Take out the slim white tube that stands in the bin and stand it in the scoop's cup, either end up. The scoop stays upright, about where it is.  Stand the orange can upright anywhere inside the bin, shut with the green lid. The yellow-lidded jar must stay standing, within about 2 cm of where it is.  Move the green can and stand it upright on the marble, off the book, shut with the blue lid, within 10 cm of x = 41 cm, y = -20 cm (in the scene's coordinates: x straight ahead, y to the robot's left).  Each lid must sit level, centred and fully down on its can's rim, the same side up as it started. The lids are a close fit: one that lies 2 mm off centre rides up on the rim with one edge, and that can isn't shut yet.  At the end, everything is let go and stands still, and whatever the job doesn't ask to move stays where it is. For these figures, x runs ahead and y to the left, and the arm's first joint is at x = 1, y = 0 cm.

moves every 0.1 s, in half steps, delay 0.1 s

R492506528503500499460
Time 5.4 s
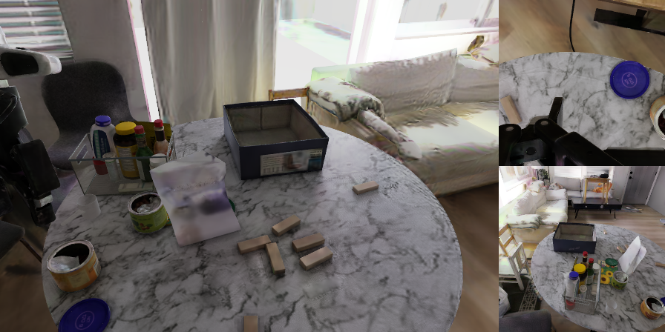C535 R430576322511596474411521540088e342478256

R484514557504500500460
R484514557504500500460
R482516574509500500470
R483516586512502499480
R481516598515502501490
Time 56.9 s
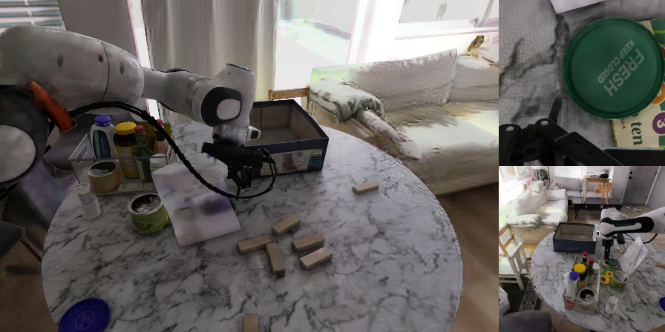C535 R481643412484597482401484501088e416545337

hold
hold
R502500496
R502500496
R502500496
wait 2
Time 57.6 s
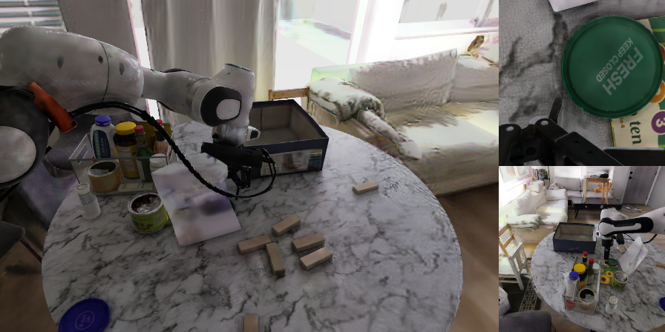C535 R481643412484597482401484501088e415546337

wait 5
R499506493
R500512487
R499512479
R501510476
R501504471
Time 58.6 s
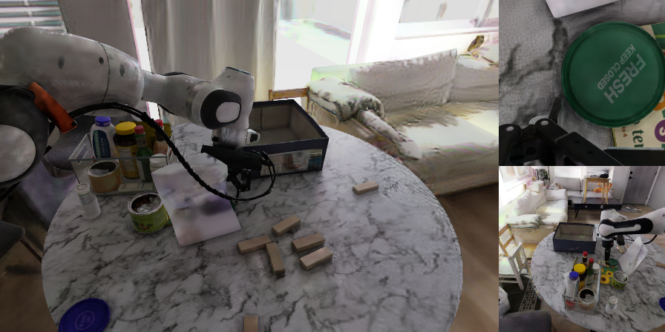C535 R481645410484597480401484501088e415545337

R500500500500500500500
hold
hold
hold
hold
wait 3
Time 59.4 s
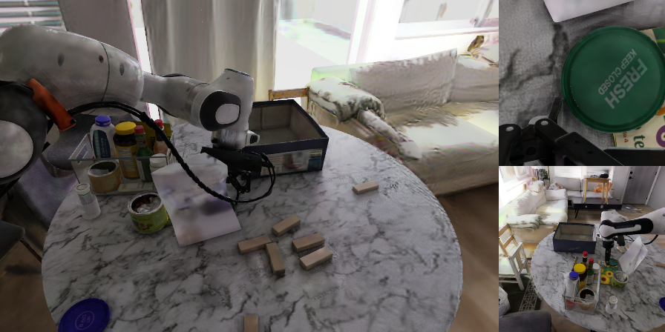C535 R481645410484597480401484501088e415545337

hold
hold
hold
hold
hold
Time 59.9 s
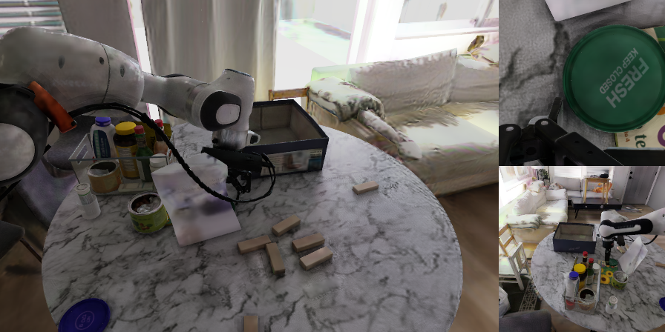C535 R481645410484597480401484502088e415545337

hold
R499496497
R498492495503500499500
R500492491
R500492487
R500492482
R499492479
R499492477
R498492474
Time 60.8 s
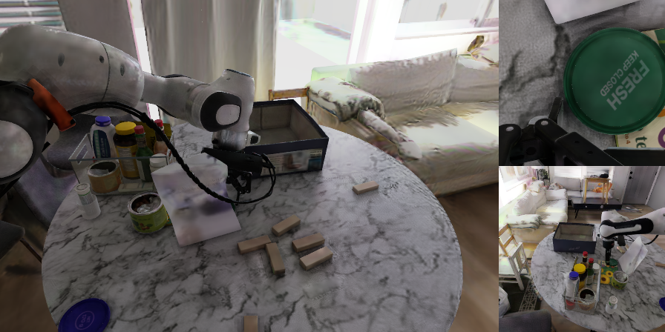C535 R481645409484597480401484502088e416544337

R498492474
R498492474
R497492476
R497492476
R497494476
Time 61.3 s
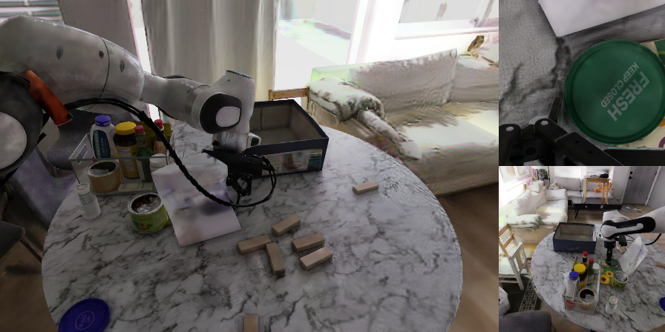C535 R481645407484597480401484502088e416541336

R497494476
R496494478
R497494480
R498494483
R498494486
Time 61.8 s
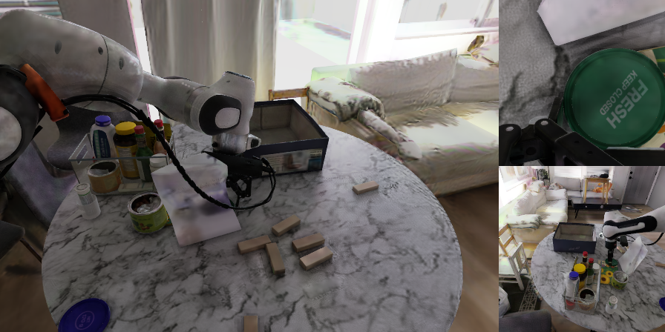C535 R481645406484597480401484503088e416539335

R498494486
R498494486
R495496484
R489502483
R484512483
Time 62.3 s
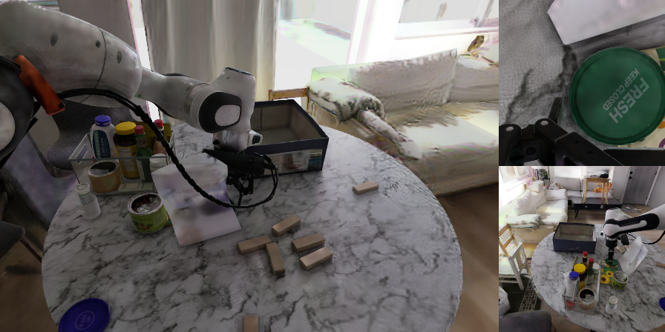C535 R483643406486597483401486502088e416536334

R484518487
R489516494
R496510498
hold
R505498503
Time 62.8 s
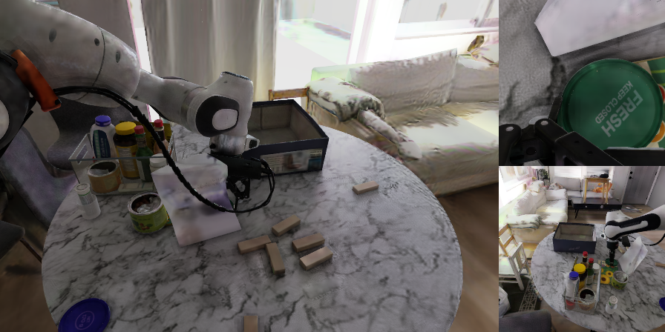C535 R480645403484597481401484501088e416534334

R505498503
R504498505
R504498505
R504498505
R504500502
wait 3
R502504501
R502506501
R502508501
R500510500
R500508500
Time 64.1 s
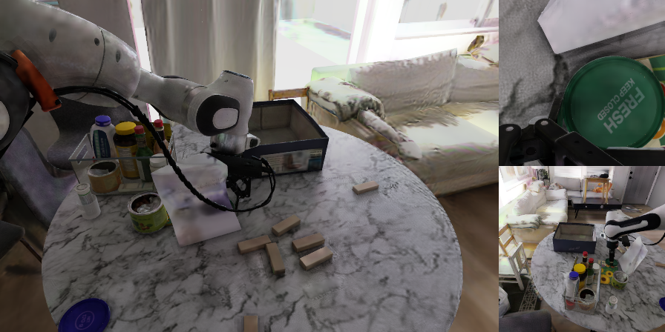C535 R481644404484597482401484501088e416534334

R500506500
R502506501
R502504501
R502504501
hold
